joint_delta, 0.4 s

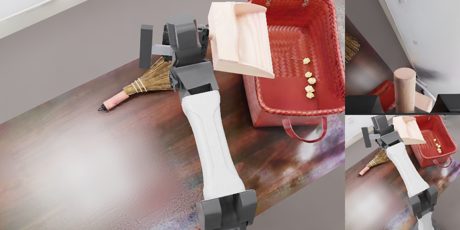R joints -34 119 124 -42 10 -77, 432 -374 280, 56 -59 -58, 33 -48 81, 22. Camera 162 14 1005, 23 -24 -94, -72 -69 0

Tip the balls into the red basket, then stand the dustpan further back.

R681576483471628674478
